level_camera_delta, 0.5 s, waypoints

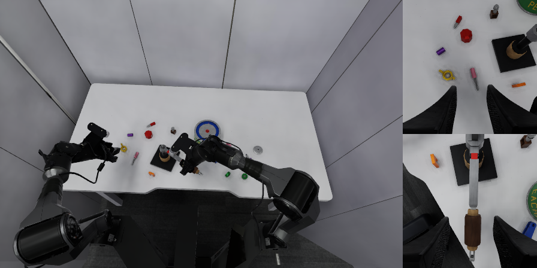R -35 778 324, -33 92 19, 52 1 85, 48. L -321 760 365, 31 82 49, 86 -1 -52, 32. Camera 936, 2 87 49, 100 -2 0

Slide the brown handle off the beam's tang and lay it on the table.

R527509487495501490501 L500500500500500500499
